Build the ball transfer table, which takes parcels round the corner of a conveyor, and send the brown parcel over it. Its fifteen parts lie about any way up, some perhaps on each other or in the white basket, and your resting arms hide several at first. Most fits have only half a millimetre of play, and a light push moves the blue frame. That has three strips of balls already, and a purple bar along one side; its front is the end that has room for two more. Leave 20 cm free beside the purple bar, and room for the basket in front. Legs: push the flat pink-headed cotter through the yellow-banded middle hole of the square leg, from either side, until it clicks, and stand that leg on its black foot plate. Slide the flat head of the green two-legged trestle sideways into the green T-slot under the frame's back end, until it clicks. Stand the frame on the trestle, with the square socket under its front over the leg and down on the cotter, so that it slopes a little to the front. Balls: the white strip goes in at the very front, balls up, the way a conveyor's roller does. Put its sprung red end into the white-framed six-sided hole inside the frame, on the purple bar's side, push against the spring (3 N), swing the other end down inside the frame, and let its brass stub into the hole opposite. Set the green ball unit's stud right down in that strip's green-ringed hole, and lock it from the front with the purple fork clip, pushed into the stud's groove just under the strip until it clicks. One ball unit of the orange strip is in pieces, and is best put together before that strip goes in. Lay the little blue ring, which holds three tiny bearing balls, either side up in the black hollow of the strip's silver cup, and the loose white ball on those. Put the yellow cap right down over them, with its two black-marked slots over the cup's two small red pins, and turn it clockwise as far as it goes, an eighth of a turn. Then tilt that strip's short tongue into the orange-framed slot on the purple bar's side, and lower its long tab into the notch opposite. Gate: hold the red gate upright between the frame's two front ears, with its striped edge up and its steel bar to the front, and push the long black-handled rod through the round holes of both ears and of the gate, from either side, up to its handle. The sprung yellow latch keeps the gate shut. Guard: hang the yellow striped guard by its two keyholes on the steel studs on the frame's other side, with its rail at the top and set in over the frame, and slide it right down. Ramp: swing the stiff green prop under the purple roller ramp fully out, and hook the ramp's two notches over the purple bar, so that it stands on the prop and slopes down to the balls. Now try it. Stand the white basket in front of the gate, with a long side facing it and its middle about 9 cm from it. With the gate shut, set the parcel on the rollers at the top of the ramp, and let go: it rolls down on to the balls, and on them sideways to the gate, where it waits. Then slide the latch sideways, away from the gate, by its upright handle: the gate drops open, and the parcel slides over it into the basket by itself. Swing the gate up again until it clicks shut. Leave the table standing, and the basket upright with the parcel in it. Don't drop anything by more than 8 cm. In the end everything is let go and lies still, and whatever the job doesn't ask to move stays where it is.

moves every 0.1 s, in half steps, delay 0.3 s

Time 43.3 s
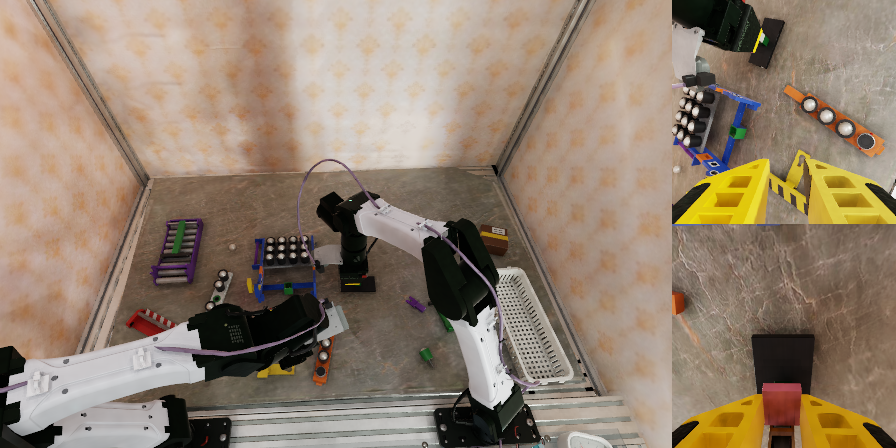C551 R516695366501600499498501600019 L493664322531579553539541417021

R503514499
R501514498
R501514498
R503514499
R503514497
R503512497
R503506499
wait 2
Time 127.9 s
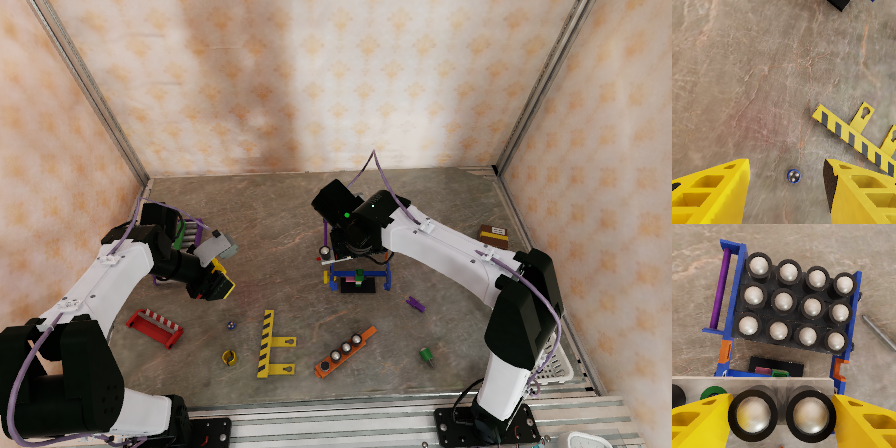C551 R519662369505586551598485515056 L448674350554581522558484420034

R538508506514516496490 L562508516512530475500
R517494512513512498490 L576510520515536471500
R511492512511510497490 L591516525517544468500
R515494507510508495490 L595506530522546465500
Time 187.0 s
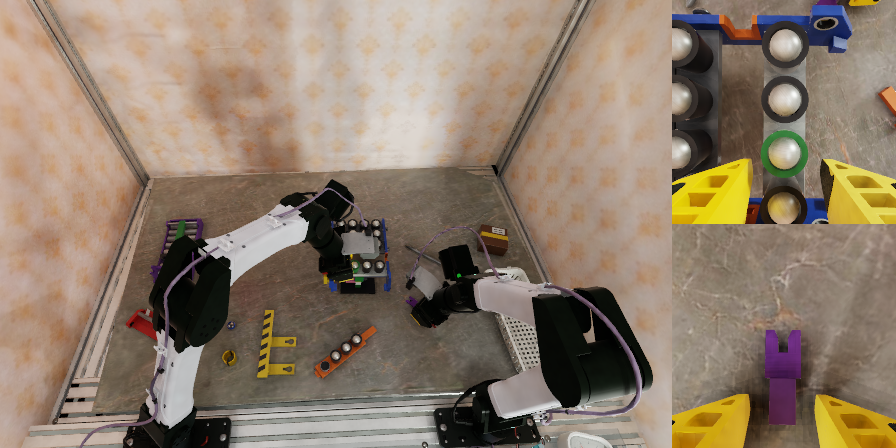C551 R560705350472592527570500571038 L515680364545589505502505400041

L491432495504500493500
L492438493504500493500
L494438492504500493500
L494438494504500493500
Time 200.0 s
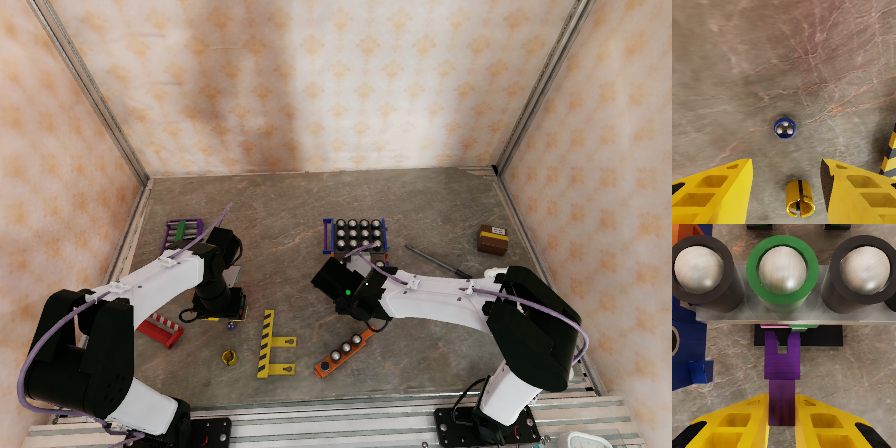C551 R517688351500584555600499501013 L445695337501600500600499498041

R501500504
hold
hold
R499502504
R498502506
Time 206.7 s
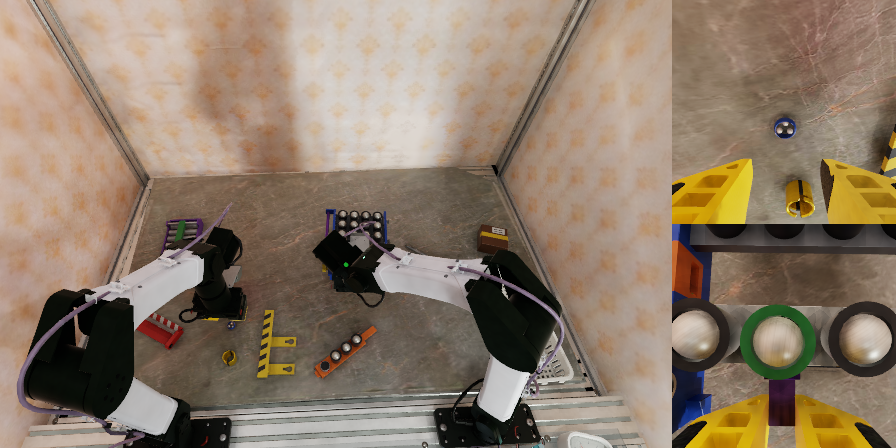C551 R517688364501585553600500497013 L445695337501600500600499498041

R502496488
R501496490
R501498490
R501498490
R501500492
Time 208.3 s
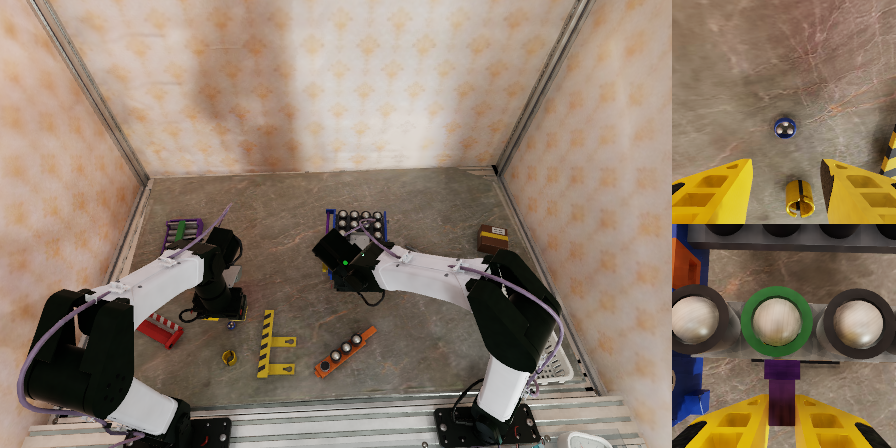C551 R517687363502586551600499497013 L445695337501600500600499498041

R497502535
R501502530
R501502523
R500502519
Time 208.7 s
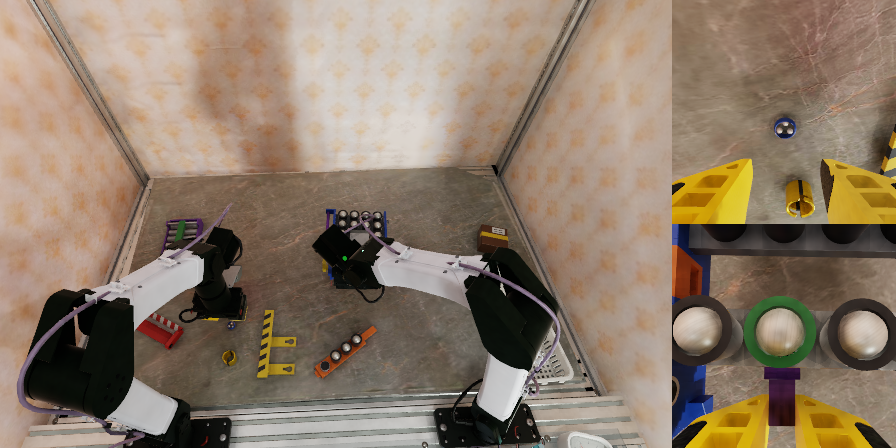C551 R517687365502587550600499497013 L445695337501600500600499498041

R500502519
R500502519
R500502519
R499502516
R500502515
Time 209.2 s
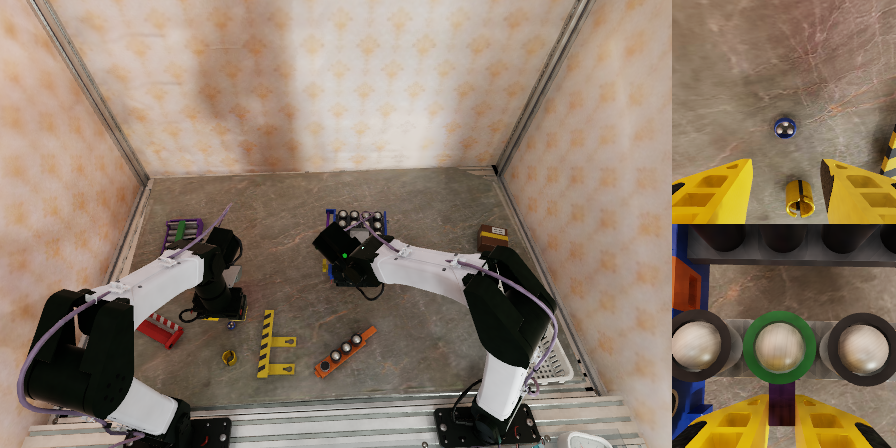C551 R517687366502587550600499497013 L445695337501600500600499498041

R498502512
R499502510
R499502508
R500500506
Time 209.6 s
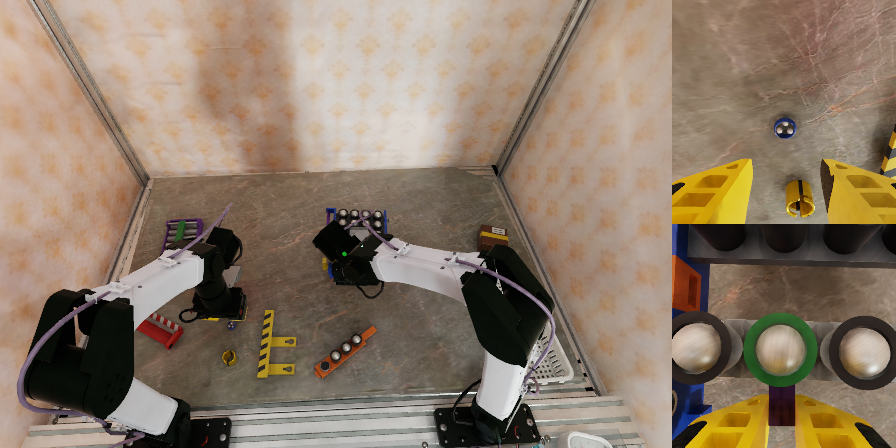C551 R517687366503587550600498497013 L445695337501600500600499498041

hold
hold
hold
hold
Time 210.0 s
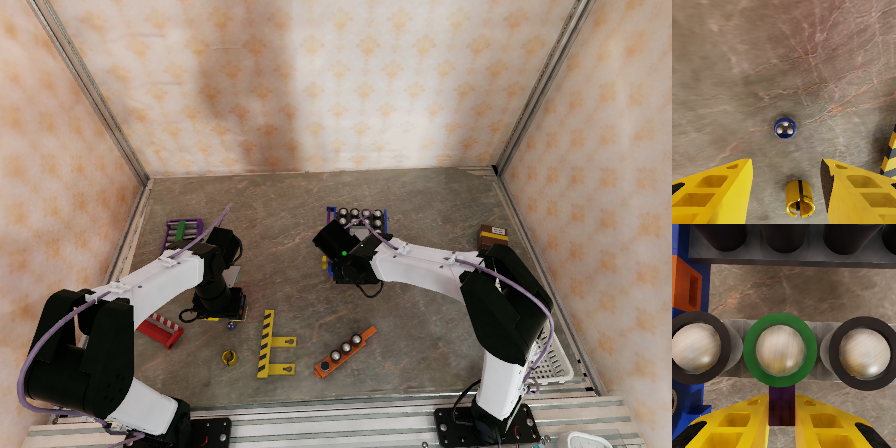C551 R517687368503586551600499497013 L445695337501600500600499498041

R500500500500502500514 L500520500
R500500500500502500512 L498540499
R500492494500502500510 L498560499
R496488480 L501562504
R493488477 L502544513
R493478470494498500500 L503522518506500500500
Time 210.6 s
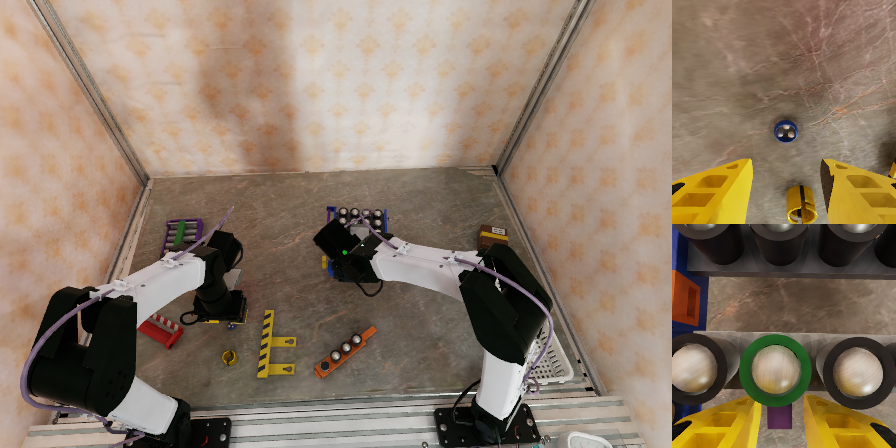C551 R518687370504585553600499495024 L444700336500600498600500498041

R496472465493498502500 L505506518506500500500
R497472463493498502500 L503500511
R498468460493498502500 L504500508
R497462457493498502500 L502498507
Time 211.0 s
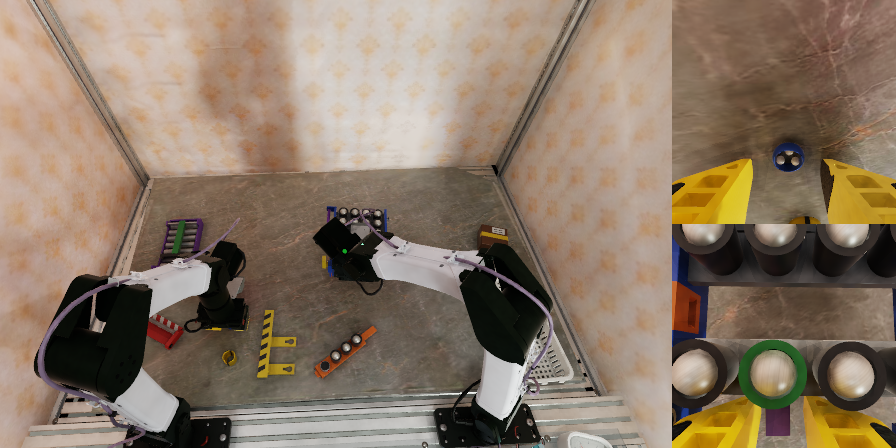C551 R518686370504584554600498494024 L444706336500600498600500498041

R495456456495496503500 L502498507
R494454458495496503500 L503498505
R497458457495498503500 L503498505
R499460458493498502500 L501498504
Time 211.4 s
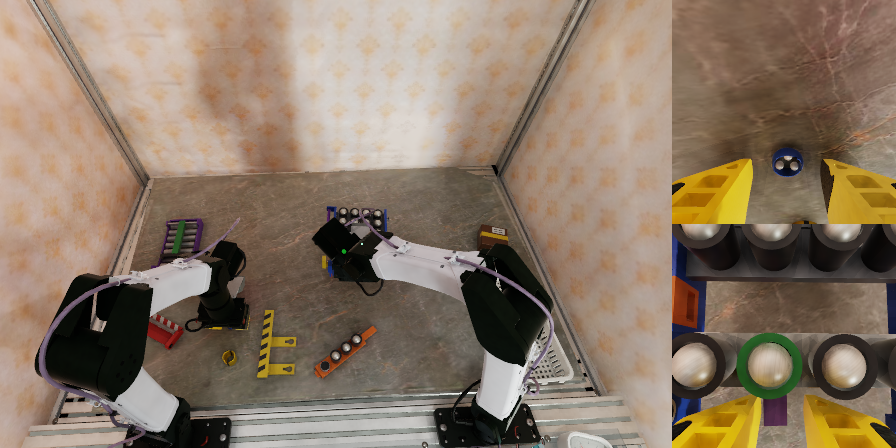C551 R518685369505585553600497494024 L444706337500600498600500498041

R498464460493498502500 L501498504
R500468462493498502500 L501498504
R499472464494498505500 L501498504
R501474465494496505500 L501498504
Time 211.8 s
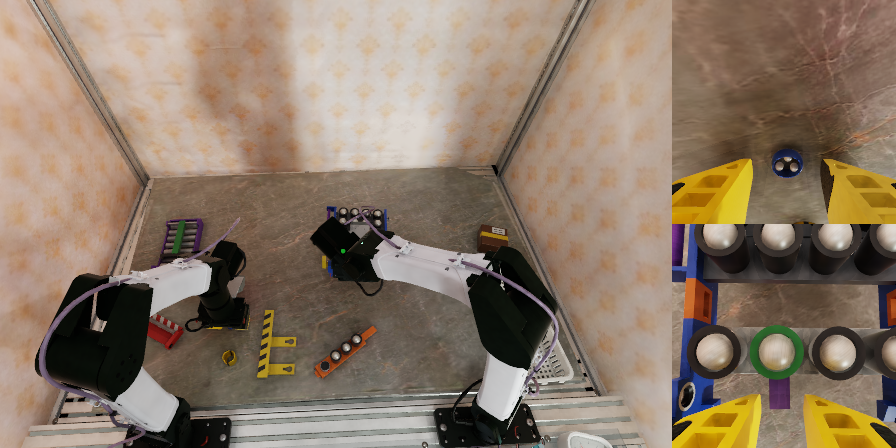C551 R517682367505584553600497494024 L444706337500600499600500498041

R498476466495496503500 L501498504
R498478466493496502500 L501498504
R501486469493498502500 L499498504
R503496478492498499500 L499498504
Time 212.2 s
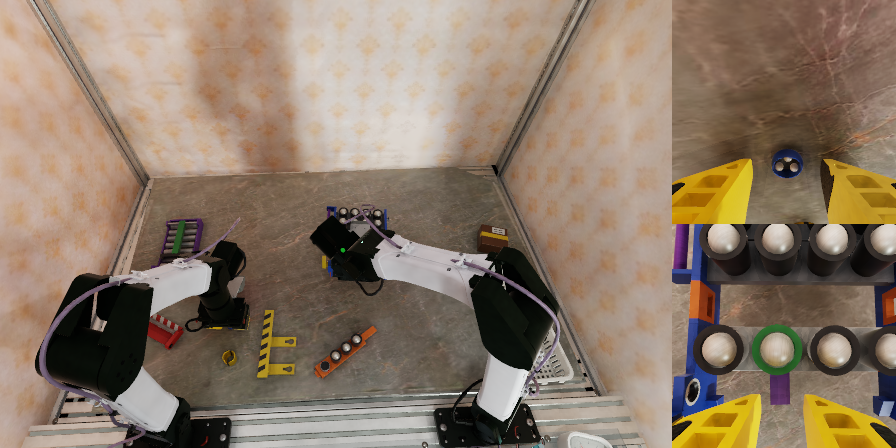C551 R517681367505584554600498494024 L444706337500600498600500498041

R502502486494498500500
R499506491494498500500
R495504494
R497502497
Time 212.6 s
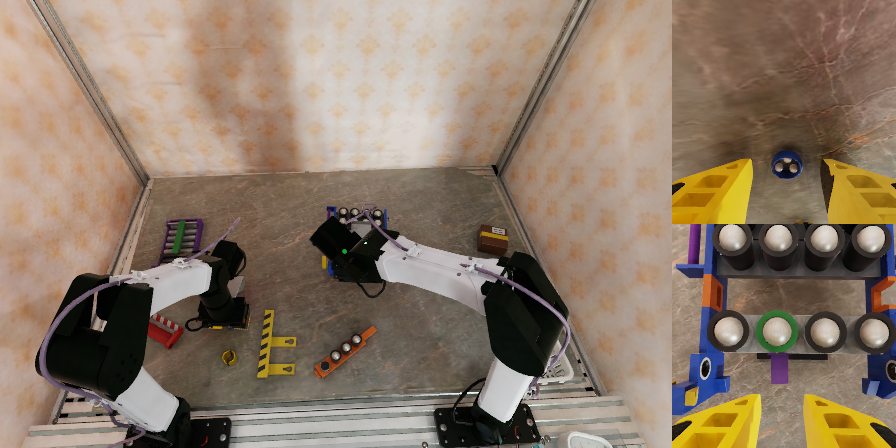C551 R518678364504585553600498495024 L445706337500600499600500498041

R496500501
R497500501
R497498503
R497498503
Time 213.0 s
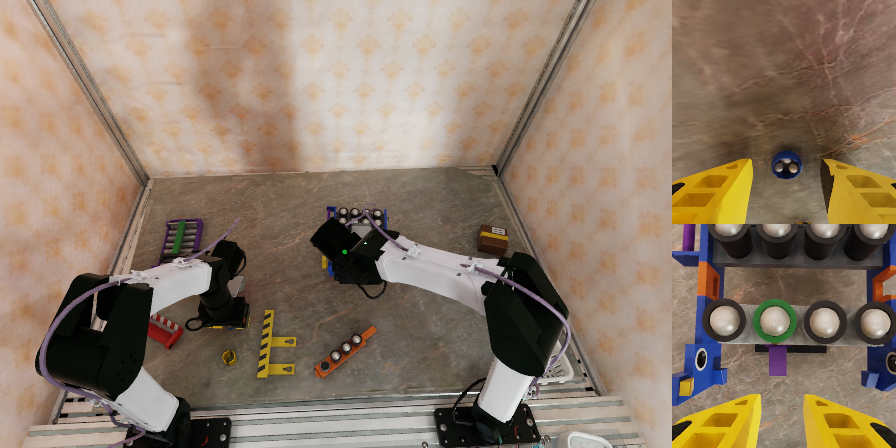C551 R518678363504586551600498495024 L445706337500600499600500498041

hold
L500500500500500500460
L500500500500500500460
L500484500500500500482
L501470498500500500483
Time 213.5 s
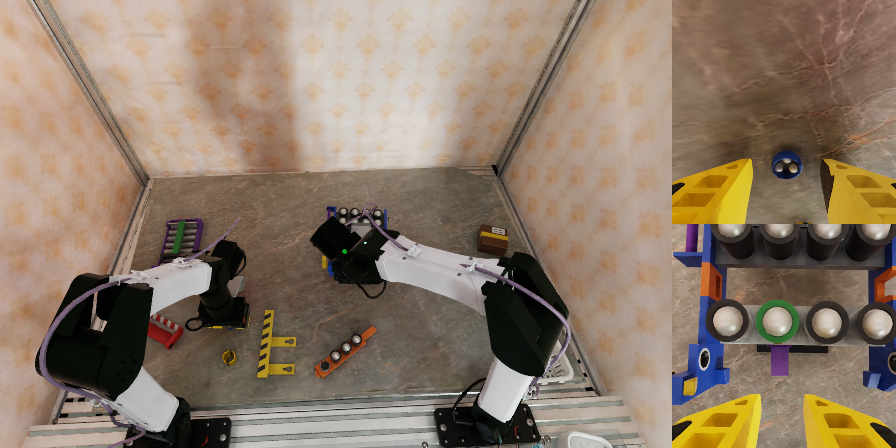C551 R517678363504586551600499495024 L445706337500600499600500498019

L499440497500500500483
L497418489497500501483
L495430482
L495456475494500500490
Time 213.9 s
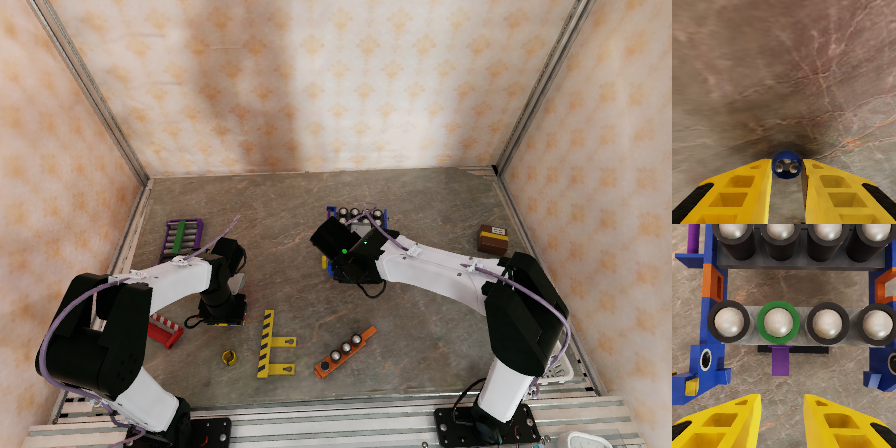C551 R517678363503586551600499495024 L445703339501600500600499498018

L492486466489500503490
L493494468489500501490
L497494476493500502490
L496494480
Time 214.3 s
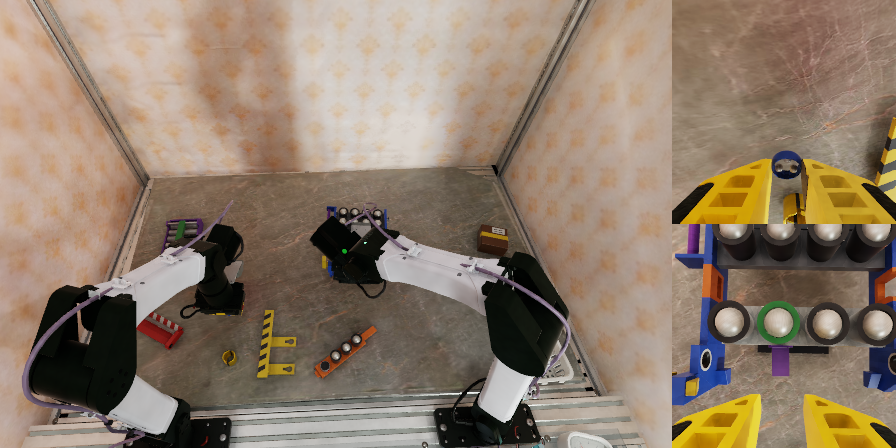C551 R517678363503586551600499495024 L445695341501600503600499498018

L497494484
L497494489
L498498493
L499500496
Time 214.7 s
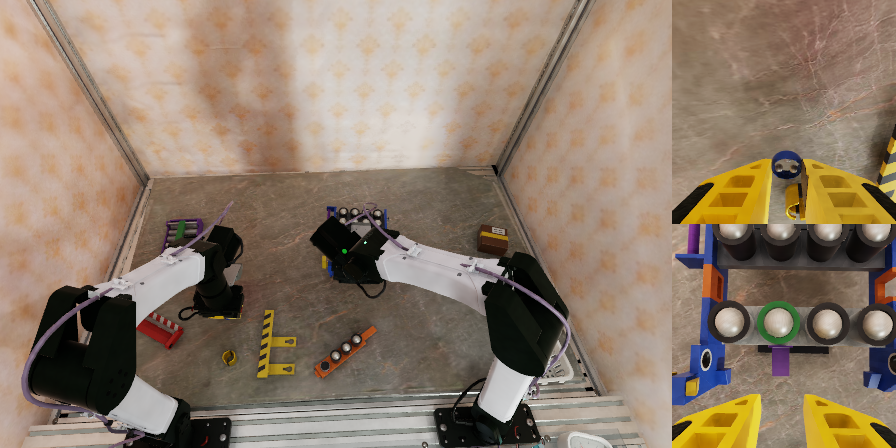C551 R517678363503586551600499495024 L445695338500600500600500498018

hold
hold
hold
R528492492496496501500 L523490499500510500490
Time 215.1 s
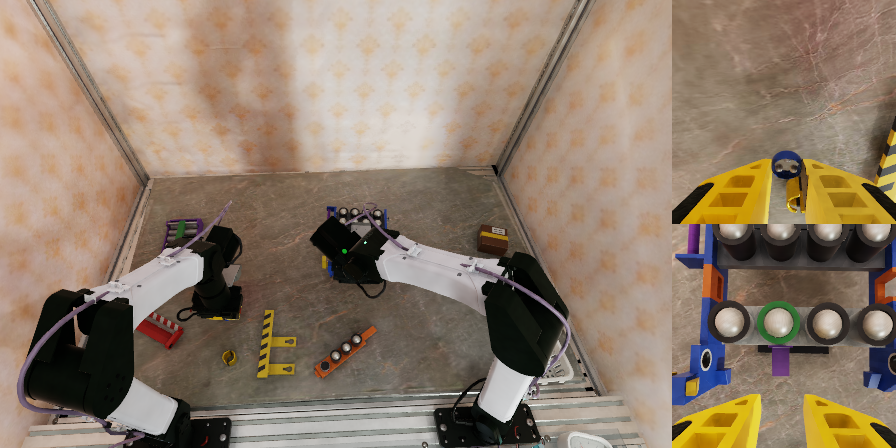C551 R517678363503586551600499495024 L445694337500600499600500498018

R554484482492492499500 L548478501500522500490
R578478472487488500500 L566468502502530501490
R595472465484486499500 L573464507504532499490
R601476461480484496500 L572468504503530499490
R594484454479482493500 L568476497500530500490
R594492448475480492500 L569482493498530499490
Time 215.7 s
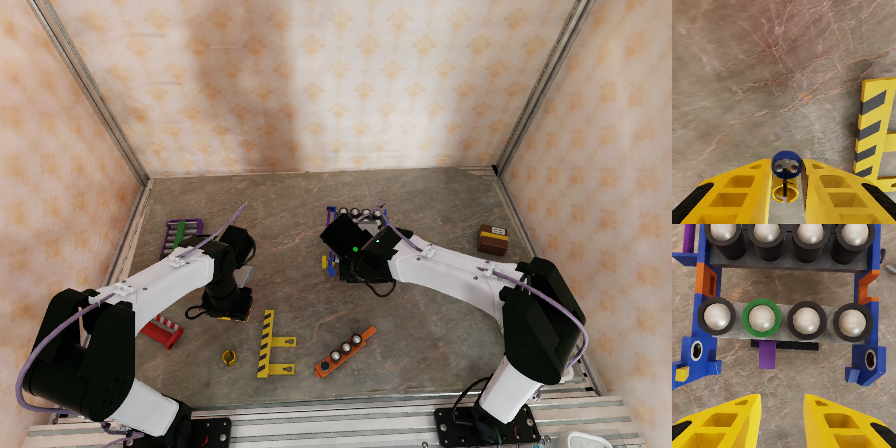C551 R524673361500587550600501499024 L453691337500600500599500485018

R595494446475478492500 L571488487497530501490
R592494448475478494500 L570494485497530501490
R592492443475478494500 L571498481497532501490
R588492442474476496500 L571502481497532501490
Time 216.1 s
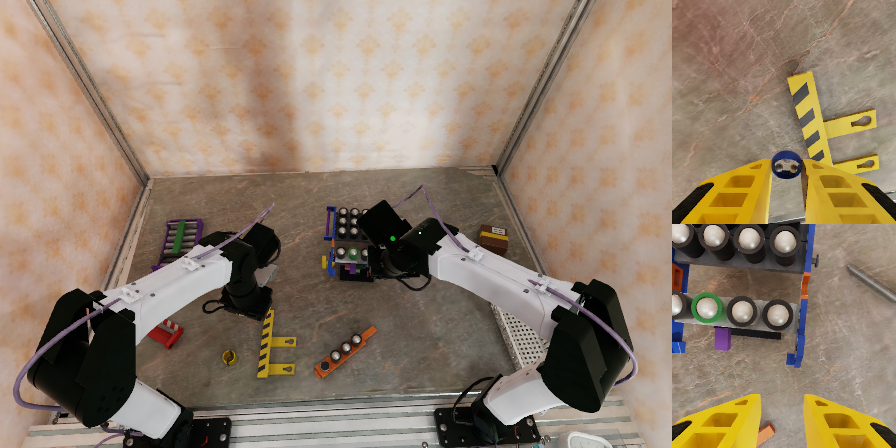C551 R535668359498589545600500504024 L463686335501600502596500471018

R586494441474476496500 L571504481497530501490
R558504449478480497500 L577508474499532502490
R530510457482484498500 L581510469500534500490
R508514467485488500500 L574512471500532500490
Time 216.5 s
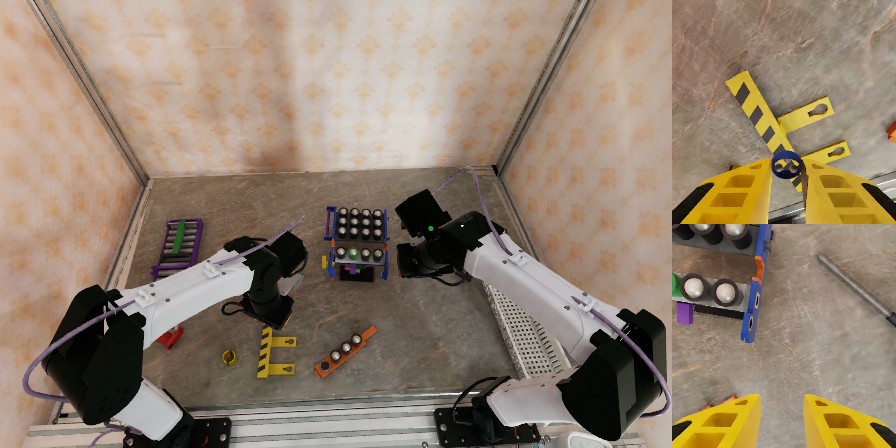C551 R549663355497592539599499511024 L474685331501600502589500455018

R504514474489492501500 L572518471501530498490
R503512478493496502500 L575522467501532498490
R504510480493498502500 L578524466503532497490
R504510482493498502500 L574530471504530495490
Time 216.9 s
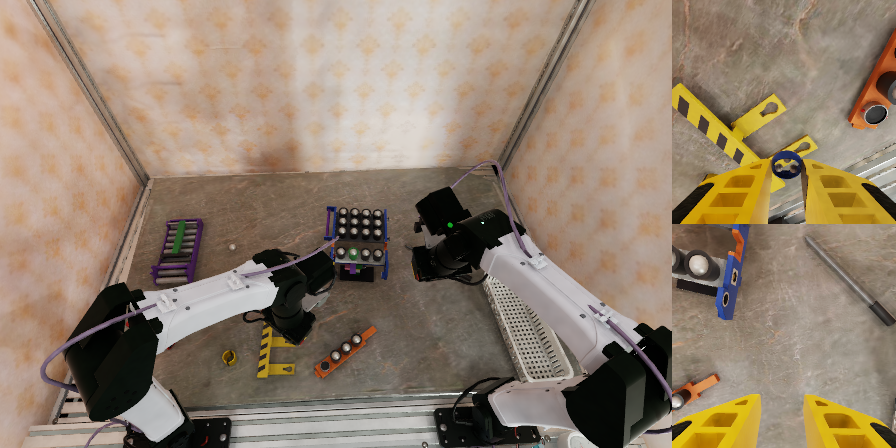C551 R555663352497594534599497517024 L485687323500600501579501438018

R504508487 L566532479504524493490
R503506490 L557534485504520493490
R504504495 L550534487504518493490
R502500501 L543534491502514494490
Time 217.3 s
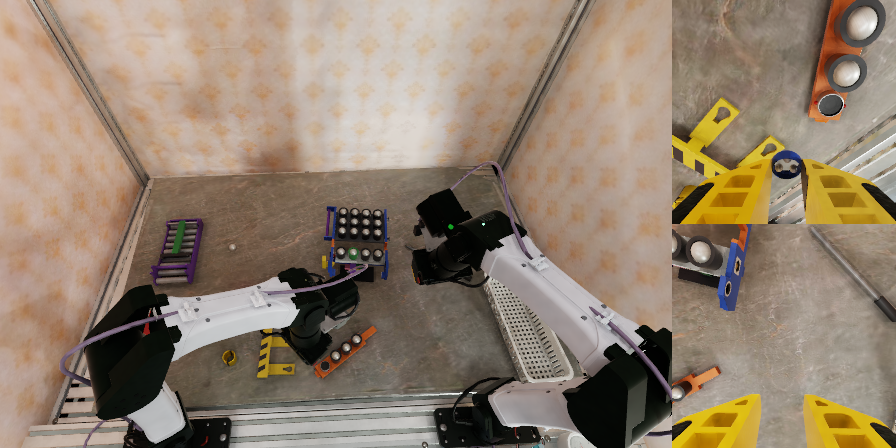C551 R555663350495595531598499519024 L493690315499600500568501427018

L531530495501510496490
L521534500501508498490
L518536502501506498490
L515540500500506500490
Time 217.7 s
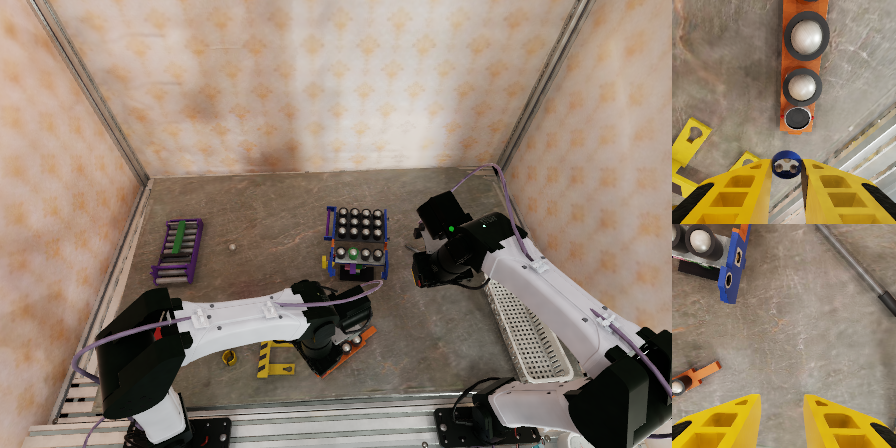C551 R555664349495595530598499519024 L498692313501600502564500423018

L513542498500506500490
L513542498500506500490
L513540500500506500490
L515534500
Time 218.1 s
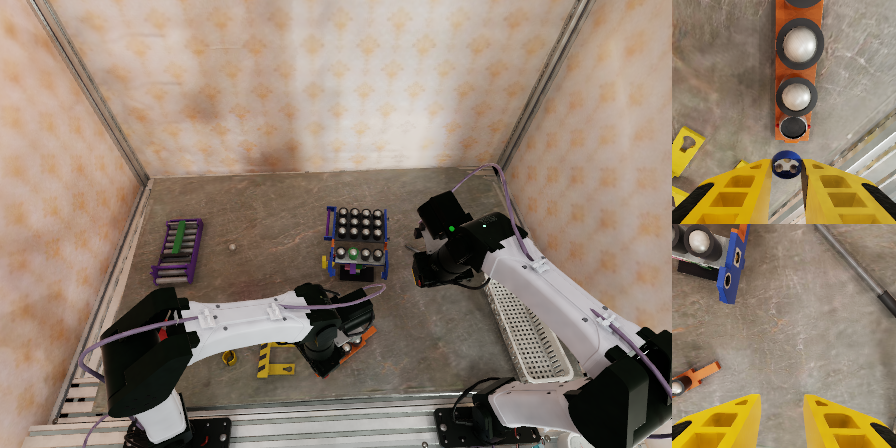C551 R555664349495595530598499519024 L499694313502600502564500423018

L512530502
L510526501
L508524501
L508524501
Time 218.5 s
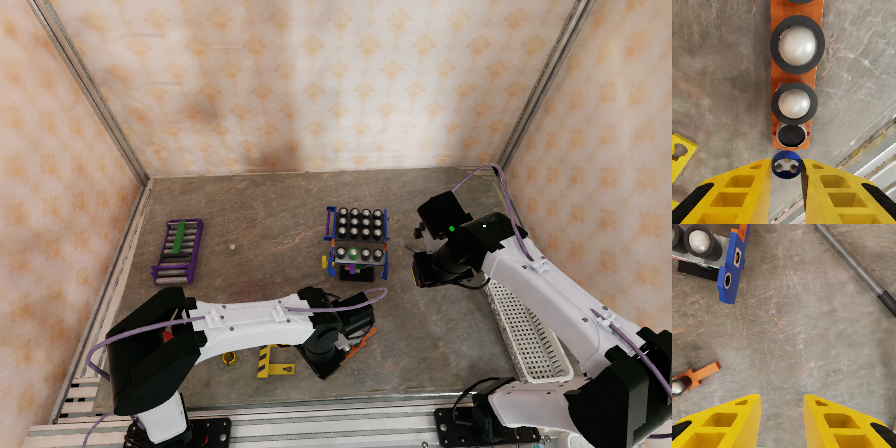C551 R555664349495595530598499519024 L499696313502600502563500422018

L508524501
L506520500
L504512499
L504504499
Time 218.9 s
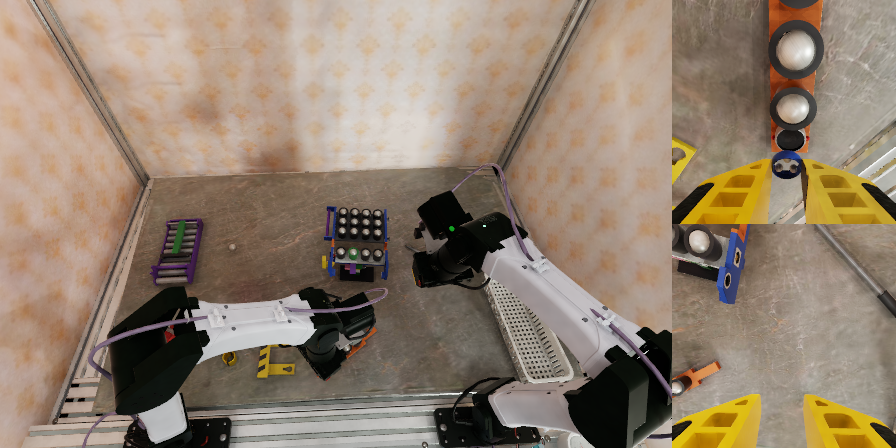C551 R555664349495595530598499519024 L500698313502600502563500422018

hold
hold
hold
hold
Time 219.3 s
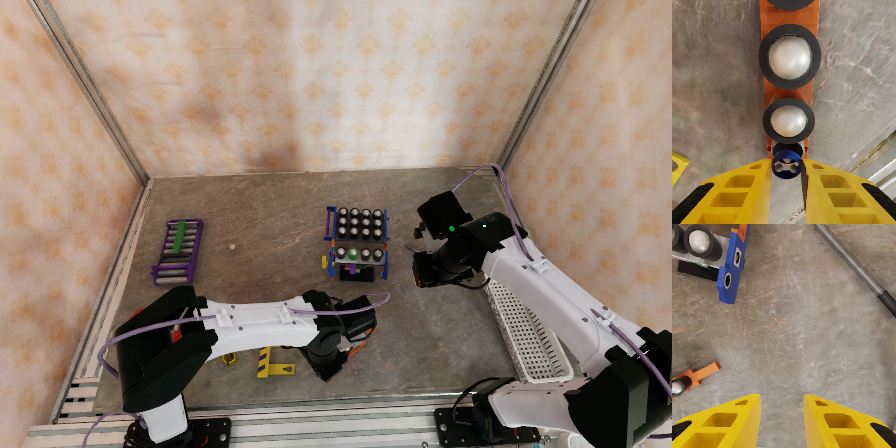C551 R555664349495595530598499519024 L501699313502600502562500421018

L498504499497500503490
L496508501493500508490
L496506501494498506490
L499498502496498505490
L500494500
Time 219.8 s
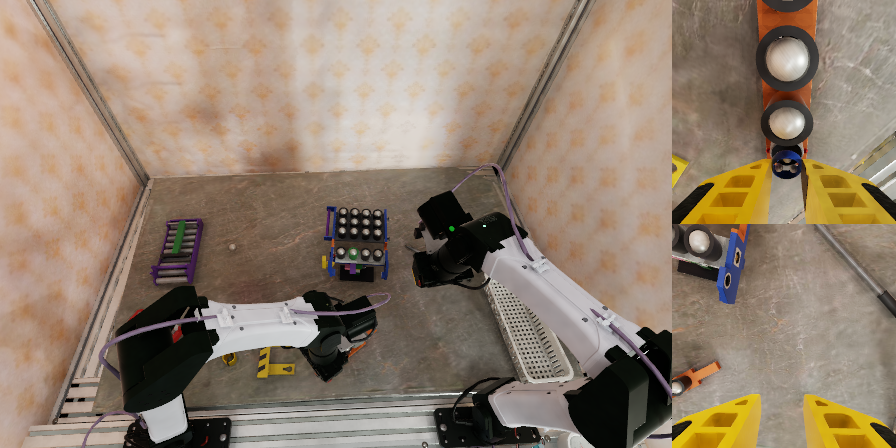C551 R555664349495595530598499519024 L501700313501600501561500421018

L500494500
L499494502
L499494502
L499494502
L502494501
